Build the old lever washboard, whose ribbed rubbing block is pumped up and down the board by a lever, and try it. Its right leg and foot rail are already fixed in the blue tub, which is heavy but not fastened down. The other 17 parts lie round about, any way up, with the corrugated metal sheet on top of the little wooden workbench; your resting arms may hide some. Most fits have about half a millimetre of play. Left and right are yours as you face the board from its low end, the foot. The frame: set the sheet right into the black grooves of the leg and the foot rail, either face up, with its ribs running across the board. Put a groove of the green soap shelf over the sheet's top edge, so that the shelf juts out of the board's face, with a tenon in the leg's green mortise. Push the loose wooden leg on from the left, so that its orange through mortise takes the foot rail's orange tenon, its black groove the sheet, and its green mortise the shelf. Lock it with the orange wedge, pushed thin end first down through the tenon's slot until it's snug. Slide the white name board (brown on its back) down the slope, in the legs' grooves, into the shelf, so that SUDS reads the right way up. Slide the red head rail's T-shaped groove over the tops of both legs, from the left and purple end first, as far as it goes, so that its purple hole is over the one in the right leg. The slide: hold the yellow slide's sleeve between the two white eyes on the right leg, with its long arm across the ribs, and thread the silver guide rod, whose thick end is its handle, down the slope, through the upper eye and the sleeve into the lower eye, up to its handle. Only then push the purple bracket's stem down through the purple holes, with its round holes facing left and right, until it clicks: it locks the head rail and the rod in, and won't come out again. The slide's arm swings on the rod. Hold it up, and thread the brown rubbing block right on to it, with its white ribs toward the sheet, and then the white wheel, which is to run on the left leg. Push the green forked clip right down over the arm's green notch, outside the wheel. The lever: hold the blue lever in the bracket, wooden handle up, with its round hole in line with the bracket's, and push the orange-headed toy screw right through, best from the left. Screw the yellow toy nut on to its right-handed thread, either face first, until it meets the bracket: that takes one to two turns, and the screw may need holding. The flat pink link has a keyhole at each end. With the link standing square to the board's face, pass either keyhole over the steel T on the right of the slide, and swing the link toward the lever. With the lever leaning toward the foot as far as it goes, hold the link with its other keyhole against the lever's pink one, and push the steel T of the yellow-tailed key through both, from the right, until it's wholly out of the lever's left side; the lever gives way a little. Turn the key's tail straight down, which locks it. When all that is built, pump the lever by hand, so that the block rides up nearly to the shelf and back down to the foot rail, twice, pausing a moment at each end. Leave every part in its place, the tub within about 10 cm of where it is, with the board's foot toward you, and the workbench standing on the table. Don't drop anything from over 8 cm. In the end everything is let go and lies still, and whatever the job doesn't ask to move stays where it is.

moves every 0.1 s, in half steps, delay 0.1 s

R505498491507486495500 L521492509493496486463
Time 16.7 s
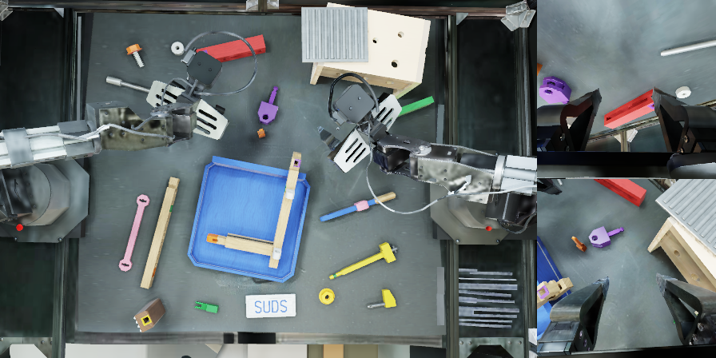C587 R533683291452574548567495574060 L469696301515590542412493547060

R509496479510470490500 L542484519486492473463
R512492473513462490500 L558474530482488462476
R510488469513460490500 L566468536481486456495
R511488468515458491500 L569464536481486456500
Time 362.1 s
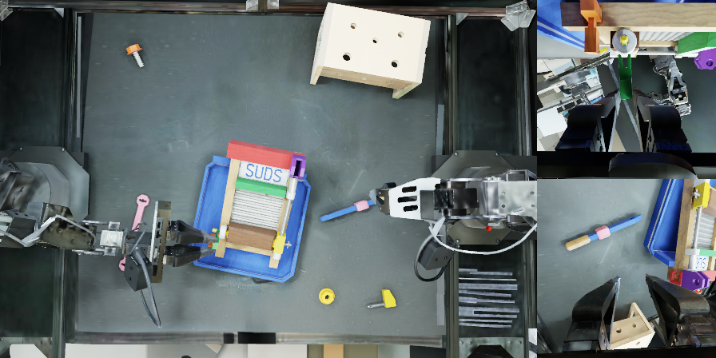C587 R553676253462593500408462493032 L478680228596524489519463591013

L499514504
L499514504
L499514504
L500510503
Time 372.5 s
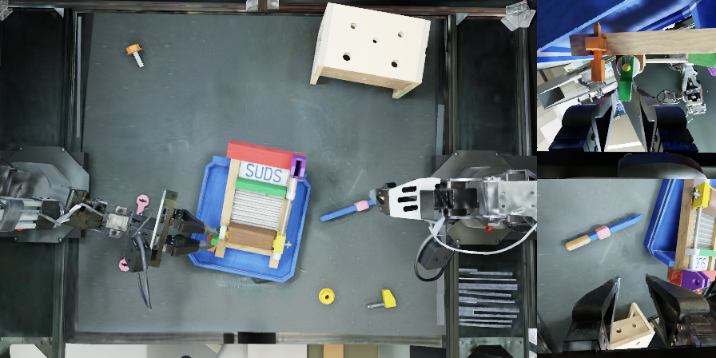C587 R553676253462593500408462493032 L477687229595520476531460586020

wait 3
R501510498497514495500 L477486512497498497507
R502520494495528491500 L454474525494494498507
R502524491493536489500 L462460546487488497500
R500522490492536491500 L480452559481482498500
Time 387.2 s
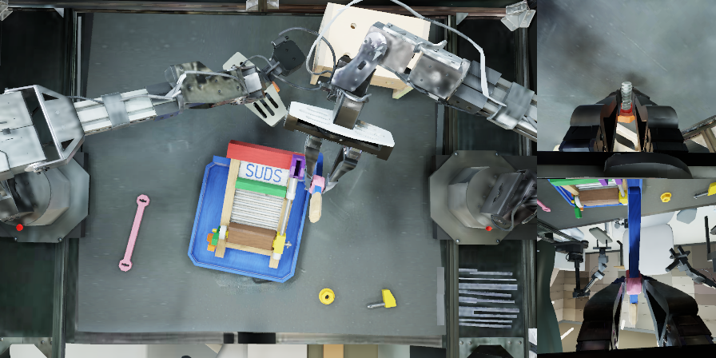C587 R517644253474561425595501468018 L501704307525595520437500578009

R464488499496510502490
R469488500497508503490
R474486500497506503490
R477484499496506505490
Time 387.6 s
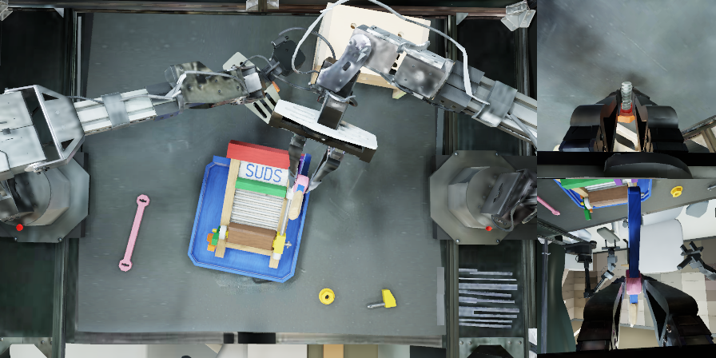C587 R512645253471560425593498463018 L501704307525595520437500578009

R477484499498506506490
R477484499499506504490
R480486499
R488482498
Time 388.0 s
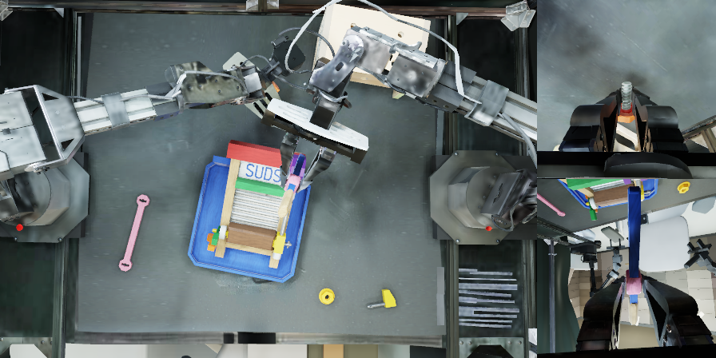C587 R509646253469559426591497459018 L501704307525595520437500578009

R493482499
R496480499
R496482499
R496482499
R496482499
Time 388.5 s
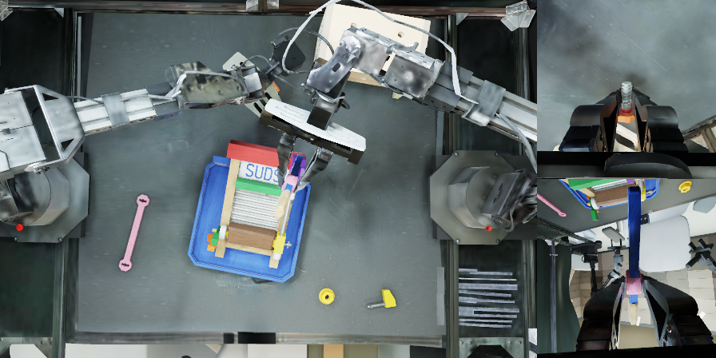C587 R509645253469559426591497459018 L501704307525595520437500578009

R497484500
R498488499
R500490497
R501494498
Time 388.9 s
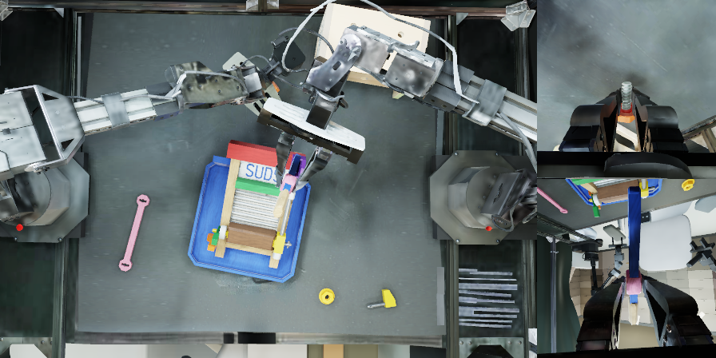C587 R508644253468558426591499459018 L501704307525595520437500578009

R501494498
R501494498
R501496498
hold
hold
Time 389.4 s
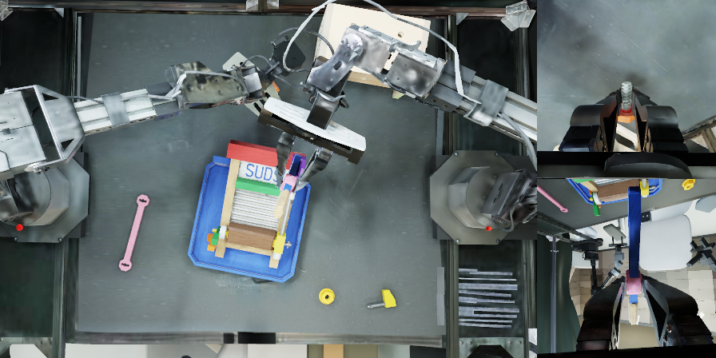C587 R508644253467558426591499459018 L501704307525595520437500578009

hold
L500506500
L500512500
L500516500
L500518500
L497520497
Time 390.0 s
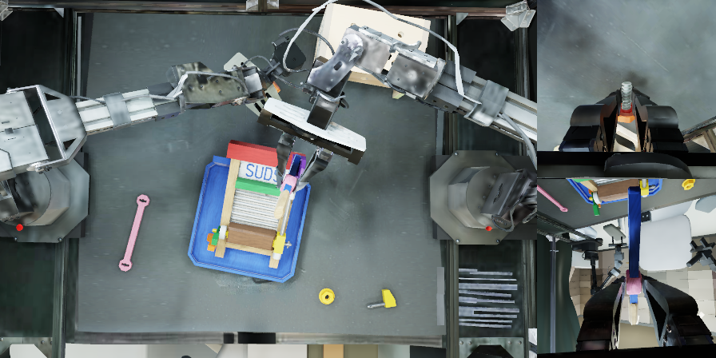C587 R508643253467558426591499459018 L502705307525595520437500578009

L497522497
L495524496
L494526495
L494522495
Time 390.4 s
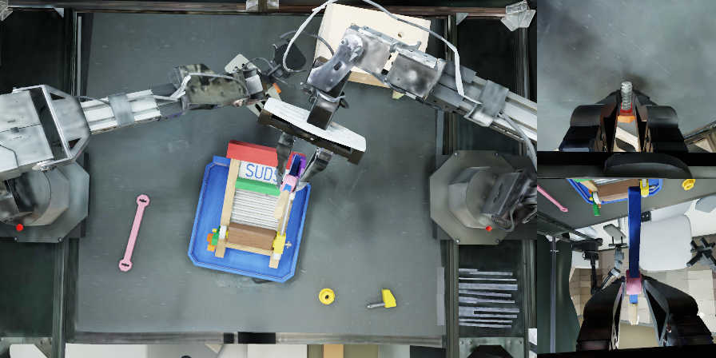C587 R508643253467558426591499459018 L502708307525595520438500578009

L494522495
L495524496
L495524496
L494518495
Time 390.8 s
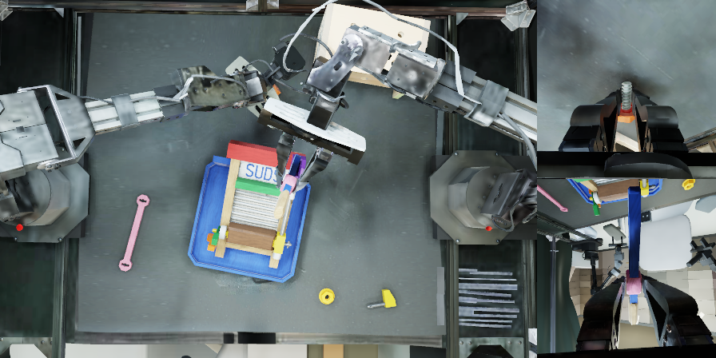C587 R508643253467558426591499459018 L502710307525595520438500578009

L494510498
L493510496
L494510495
L494508495
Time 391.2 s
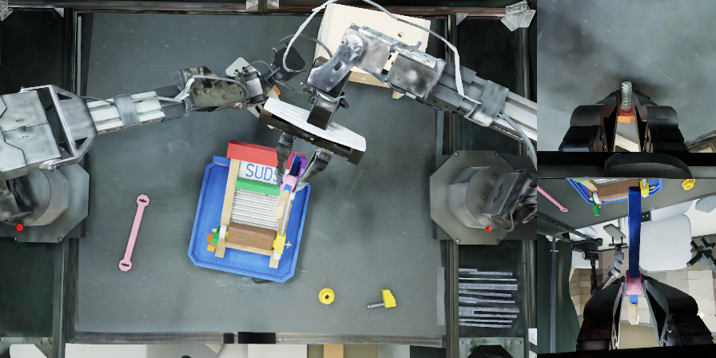C587 R508643253467558426591499459018 L502711307525595520437500578009

L497504497
L497504497
hold
L500500500
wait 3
L500500500500500500516
L500500500500500500516
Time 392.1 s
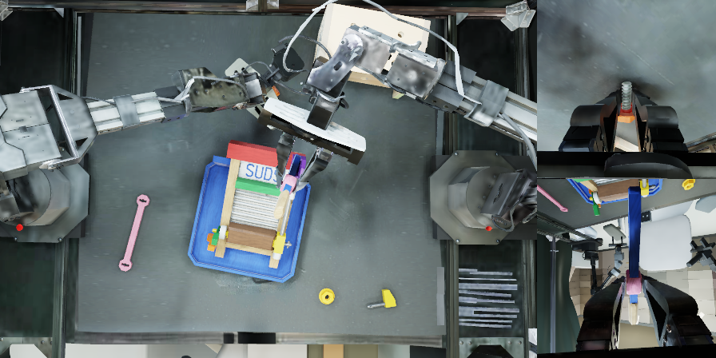C587 R508643253467558426591499459018 L502712307525595520437500578012

L502500501500500500513
hold
hold
L502496501
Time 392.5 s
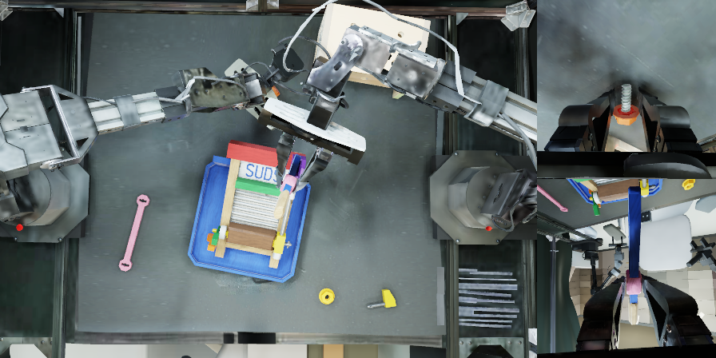C587 R508643253467558426591499459018 L502712307524595520437500578024

L502496501
L502496501
L502496501
L502496501
L502496501
L502496501
L502496501
L502496501
L502496501
hold
R500500500498500499490 L494470495
R500498497 L485442490
L486438489
L479434494501504498511
L473430498503506500511
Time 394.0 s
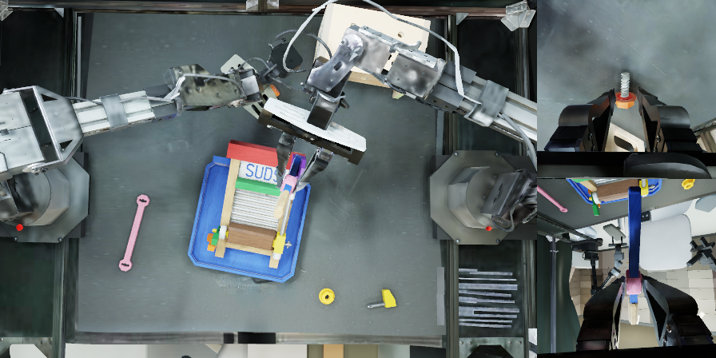C587 R508643253467558425591499459018 L500703306525595520437500578029

L473432501503506500507
L470432509504508501500
L465430518504510501500
L463422524507510501500
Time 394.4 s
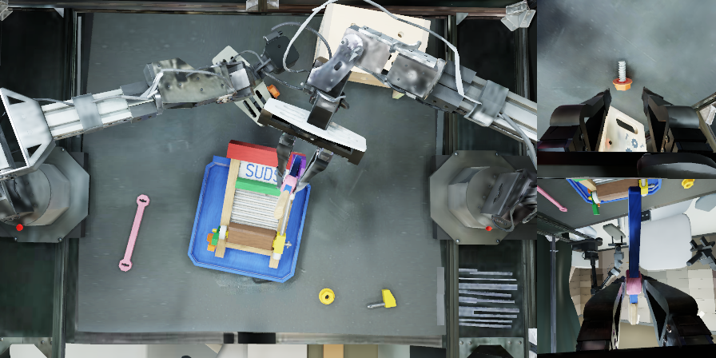C587 R508643253468558425591499459018 L497691306527594521442498582035

L473448517504506501500
L475448515506506499500
L474438513506510499500
L469422516508512499500
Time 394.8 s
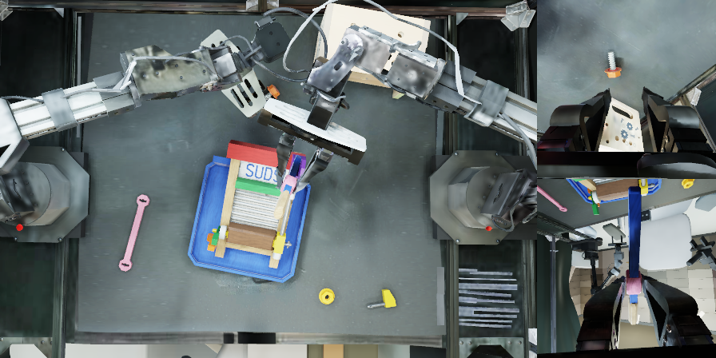C587 R508643252468558425591499459018 L493680309528593523447495585035

L476444514506508499500
L480440512507508498500
L480430509507512498500
L477414509510516498500
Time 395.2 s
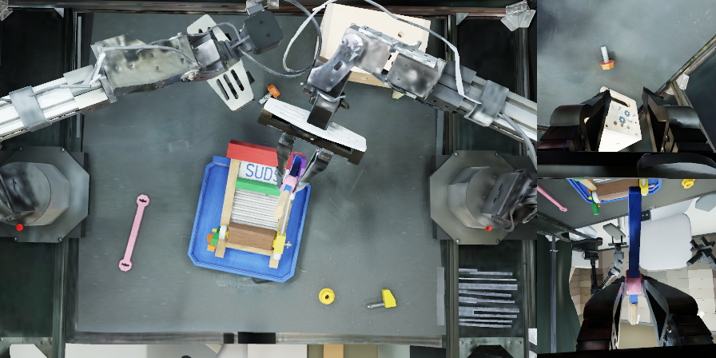C587 R508643253467558425591499459018 L489670310530592525453491588035

L484436510508510496500
L485438506508510496500
L483430502510514498500
L479414501510516498500
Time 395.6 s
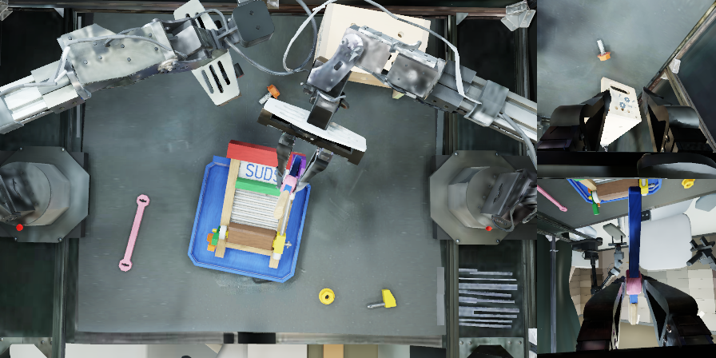C587 R508643253467558425591499459018 L486659310533590527461487591035

L485438503507510498500
L484440497507512498500
L485434490510516498500
L483418486513520497500
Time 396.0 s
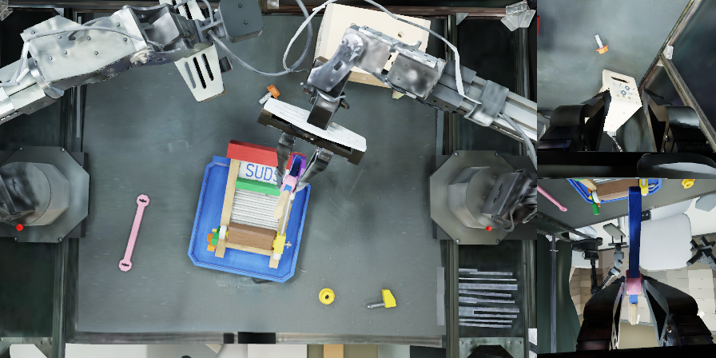C587 R508643253467558425591499459018 L483647310536589529469482594035

L490442490510514498500
L494444479510516498500
L497440469511520499500
L496426461514524496500
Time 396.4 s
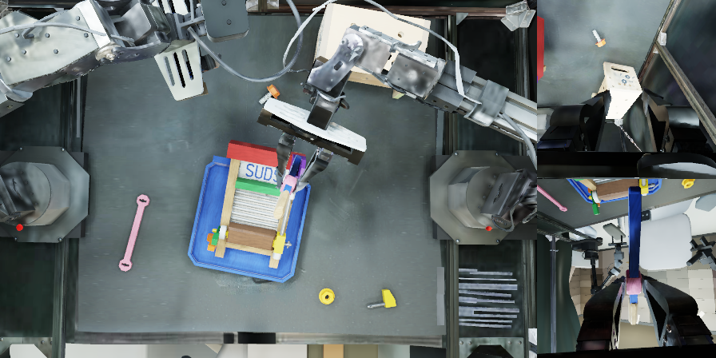C587 R508643253467558425591499459018 L481637307540586530478477595035

L501430449515526497500
L504436444515526497500
L508442439514526499500
L510452434514526499500
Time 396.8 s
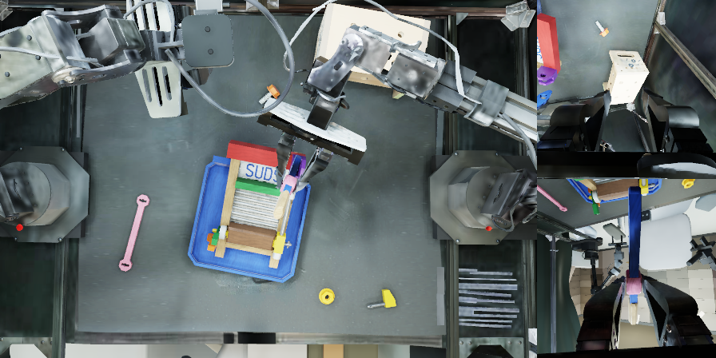C587 R508643253467558425591499459018 L481625298547583531493468595035

L514460429514524499500
L516464423514526499500
L522472420514524499500
L522482420514524499500
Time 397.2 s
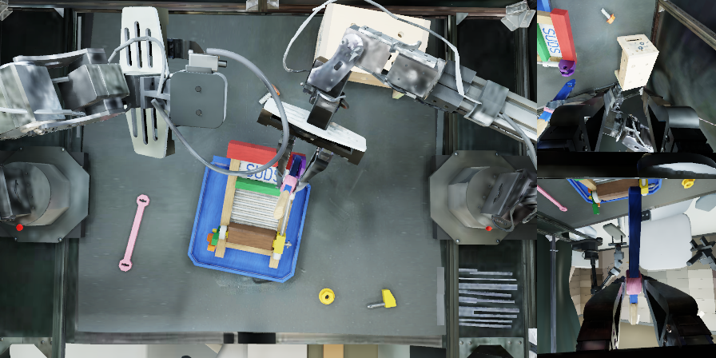C587 R508643252467558425591499459018 L483618285553579531506460591035

L525486419513522500500
L519492446508514499500
L520498444507512501500
L524500439508512499500
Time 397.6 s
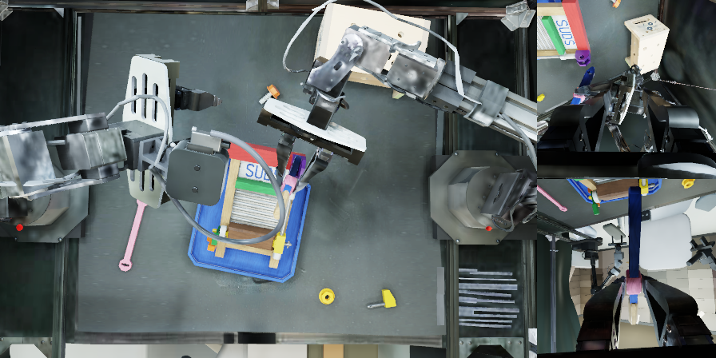C587 R508643252468558425591499459018 L486615274557577530516454587035

L529502420510518500500
L524504439507514501500
L528512443507510501500
L531516440507510501500
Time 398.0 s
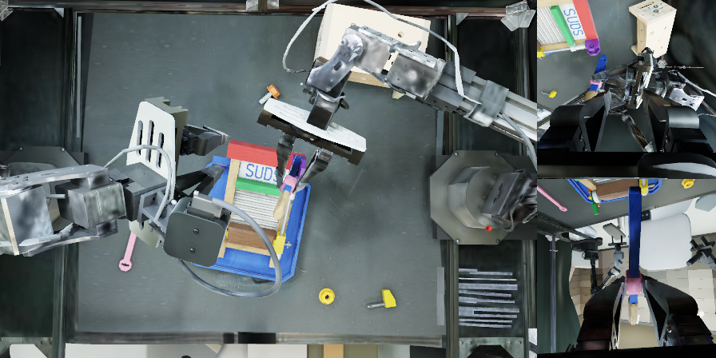C587 R508643252468558425591499459018 L488614263560574529523449583035

L535518425507514501500
L531518440506510502500
L528520453504508501500
L526520462504504501500
